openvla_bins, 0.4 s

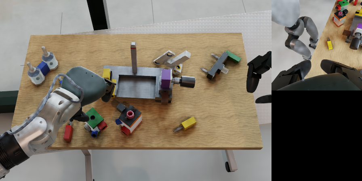R 241 8 613, -57 64 51, -36 -76 55, 18, tips -25 65 123, -23 89 119, -53 37 50. L -88 41 689, 17 57 80, 67 -66 33, 50, tips 22 51 121, 23 108 118, 49 35 46. Camera 803, -3 -46 -89

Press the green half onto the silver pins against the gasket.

128 128 128 128 128 128 64 128 128 128 128 128 128 128 128 128 121 139 141 146 117 144 155 128 128 128 128 128 128 128 128 128
